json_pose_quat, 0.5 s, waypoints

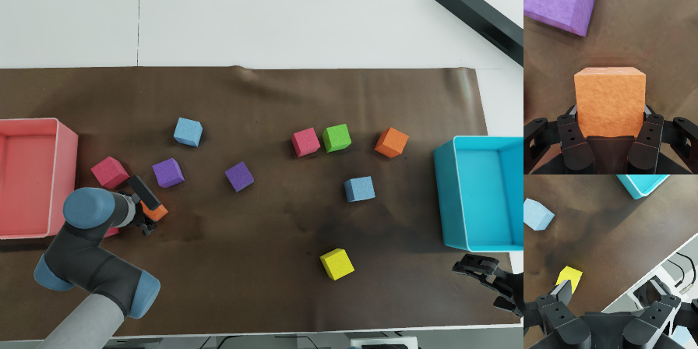R 326 -413 332, -4 1 -100, -67 -74 2, 85. L 474 309 47, 0 0 -100, -75 -66 0, 57. Camera 433 4 872, 18 -3 -98, -1 -100 3
{"right": {"position": [0.326, -0.413, 0.332], "rotation": [0.003, 0.934, -0.357, -0.021], "gripper": 0.085}, "left": {"position": [0.474, 0.309, 0.047], "rotation": [0.000, -0.910, 0.414, -0.001], "gripper": 0.057}}

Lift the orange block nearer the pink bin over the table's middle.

{"left": {"position": [0.474, 0.309, 0.077], "rotation": [0.000, -0.911, 0.413, 0.000], "gripper": 0.017}}
